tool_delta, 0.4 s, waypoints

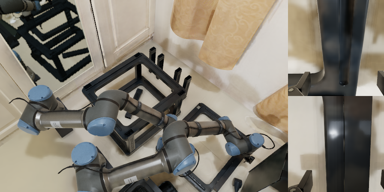R 611 1451 484, 3 100 4, 70 1 -71, 87. L 159 1447 496, -24 94 24, -71 0 -71, 88. Camera 1494, 0 84 55, 100 0 0

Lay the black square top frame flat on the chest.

R499500534500500500499 L500500500500500500499
